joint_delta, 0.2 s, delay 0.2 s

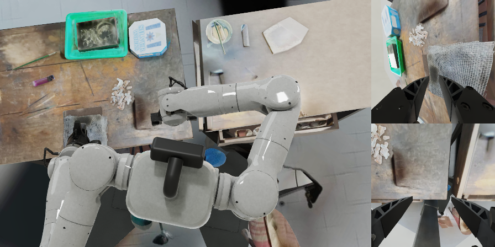R joints -7 -77 -19 -114 164 5 -75, 212 50 114, 0 1 -100, 32 -95 -1, 89. L joints 175 -81 -120 -140 56 -2 -24, 131 358 83, 59 12 -80, -78 -15 -60, 31. Camera -33 -38 1691, 15 3 -99, 19 -98 0

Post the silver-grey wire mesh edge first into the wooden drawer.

R500500500500500500500501 L499231539744763278988509
